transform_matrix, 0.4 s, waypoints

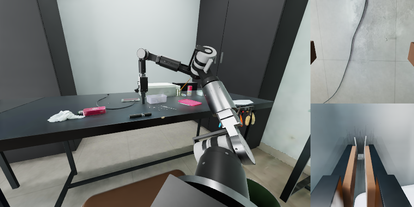R 537 -550 17, 0 0 -100, 72 -69 0, 6. L 492 470 -85, 28 4 -96, -64 -74 -21, 74. Base. Head -56 17. Camera 96 -35 208, 53 -79 -29, -83 -56 0
right matrix: 0.691 0.723 -0.002 0.537 0.723 -0.691 0.000 -0.550 -0.001 -0.001 -1.000 0.017; gripper: 0.006
left matrix: 0.717 -0.639 0.280 0.492 -0.673 -0.739 0.036 0.470 0.184 -0.214 -0.959 -0.085; gripper: 0.074
base: 0.000 0.000 0.000
head: -0.980 0.300

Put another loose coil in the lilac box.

right matrix: 0.691 0.723 0.000 0.538 0.723 -0.691 0.001 -0.549 0.001 0.000 -1.000 0.069; gripper: 0.001
left matrix: 0.717 -0.639 0.280 0.492 -0.673 -0.739 0.036 0.470 0.184 -0.214 -0.959 -0.086
head: -0.977 0.300
